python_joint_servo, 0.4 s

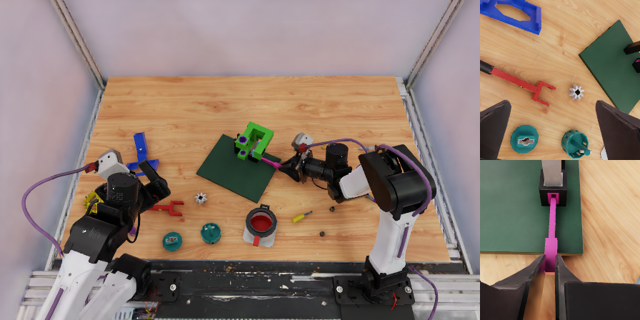R joints 16 112 35 54 -44 -17, 362 -88 34, 45 85 -28, 89 -46 1, 12. L joints -18 31 39 -45 -20 -41, 205 274 189, 82 8 -57, 34 -86 37, 88. Camera -172 22 954, 52 2 -86, 1 -100 -2
right.servo_j([0.273, 1.957, 0.616, 0.938, -0.773, -0.299])
right.gripper.move(0.012)
left.servo_j([-0.321, 0.535, 0.675, -0.785, -0.348, -0.710])
left.gripper.move(0.088)

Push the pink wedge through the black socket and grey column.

right.servo_j([0.285, 1.963, 0.630, 0.942, -0.763, -0.295])
right.gripper.move(0.000)
